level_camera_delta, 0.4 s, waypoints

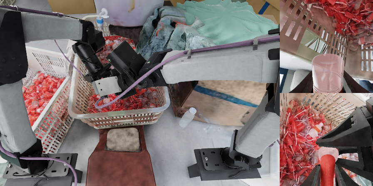R -84 434 327, -52 76 38, -33 -59 74, 18. L -114 471 345, 43 82 -37, 58 6 81, 29. Camera 912, 3 82 56, 100 -3 0

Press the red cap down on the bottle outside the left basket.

R505491493500498501516 L507499496498499496471
